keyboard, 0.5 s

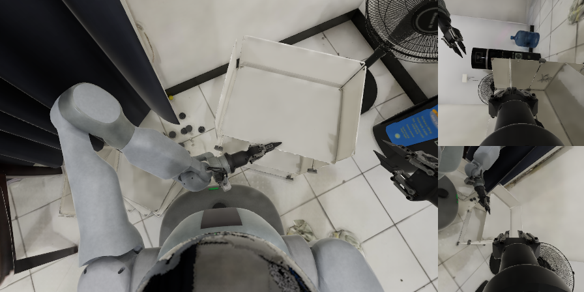R 360 477 114, -32 55 77, 14 -78 61, 30. L 200 721 187, 93 5 37, -2 100 -10, 5. Camera 1243, 0 97 24, 100 0 0

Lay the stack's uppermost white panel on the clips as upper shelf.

L> f25 s1 i5 l1 x5
